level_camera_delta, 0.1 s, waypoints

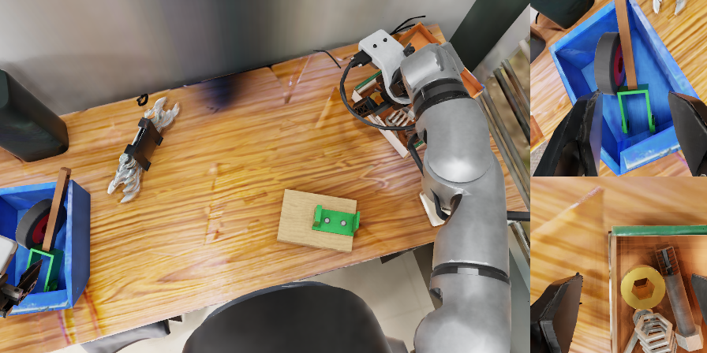R 190 663 360, -20 95 25, 82 2 57, 77. L -322 570 76, 3 77 64, 90 25 -35, 46. Camera 698, 0 95 31, 100 0 0

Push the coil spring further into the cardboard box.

R505513500500500498499 L500501499500500500499
